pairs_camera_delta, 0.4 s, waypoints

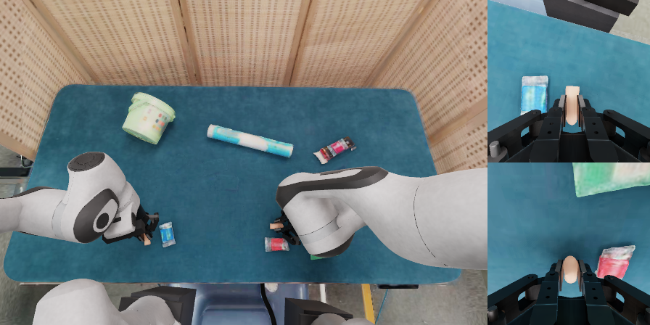R 113 195 810, -45 34 82, 1 93 -38, 17. L -292 215 771, 8 67 74, -96 26 -13, 13. Camera 846, 2 -37 -93

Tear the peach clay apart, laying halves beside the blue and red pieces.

R: position x=-1 y=-2 z=+1 rotation rx=+0.2 ry=+0.1 rz=+0.0 grip=-17 | L: position x=+0 y=+9 z=+18 rotation rx=-0.1 ry=+0.7 rz=+0.2 grip=-13
